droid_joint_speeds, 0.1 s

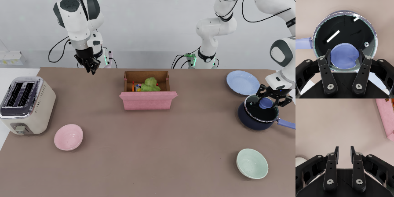R joints 52 -35 -34 -139 -19 108 -123, 385 -313 202, 1 -1 -100, 44 90 -1, 28. L joints 3 2 10 -118 -1 120 51, 530 566 135, 0 0 -100, -56 -83 0, 62. Camera 1052 -32 900, -58 1 -81, 0 100 2

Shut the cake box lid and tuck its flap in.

[0.00, 0.00, 0.00, 0.00, 0.00, 0.00, 0.00, 0.68, 0.00, 0.03, 0.01, -0.03, -0.01, 0.06, 0.01, 0.76]
